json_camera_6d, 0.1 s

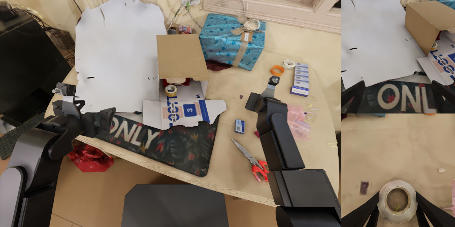R 362 -50 642, 24 -22 95, 94 30 -17, 49. L -216 -18 447, 22 -48 85, 97 22 -12, 99. Base. Camera 552, 0 -49 -87
{"right": {"position": [0.362, -0.050, 0.642], "rotation": [0.248, -0.929, -0.276, 0.939, 0.301, -0.168], "gripper": 0.049}, "left": {"position": [-0.216, -0.018, 0.447], "rotation": [0.127, -0.847, -0.516, 0.968, 0.219, -0.122], "gripper": 0.099}, "base": [0.000, 0.000, 0.000]}

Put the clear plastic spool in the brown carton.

{"right": {"position": [0.357, -0.057, 0.623], "rotation": [0.259, -0.931, -0.259, 0.938, 0.307, -0.164], "gripper": 0.005}, "left": {"position": [-0.216, -0.018, 0.447], "rotation": [0.126, -0.847, -0.517, 0.968, 0.218, -0.122], "gripper": 0.099}, "base": [0.000, 0.000, 0.000]}
